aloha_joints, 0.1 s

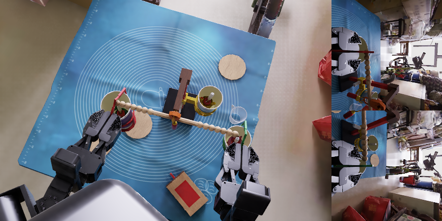R joints 3 -54 54 -141 -45 13 -61, 336 -104 238, 87 15 -47, 17 -99 0, 4. L joints 55 33 -16 -135 13 -5 37, 274 215 225, 94 7 -34, 7 -100 -2, 4. Camera 165 10 941, 25 12 -96, 43 -90 0
[0.962, 0.580, -0.287, -2.349, 0.223, -0.092, 0.647, 0.05, 0.060, -0.943, 0.946, -2.457, -0.783, 0.226, -1.063, 0.05]

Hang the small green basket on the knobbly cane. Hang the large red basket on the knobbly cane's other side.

[0.906, 0.537, -0.357, -2.351, 0.174, -0.043, 0.667, 0.00, 0.047, -0.898, 0.965, -2.454, -0.763, 0.257, -1.080, 0.00]
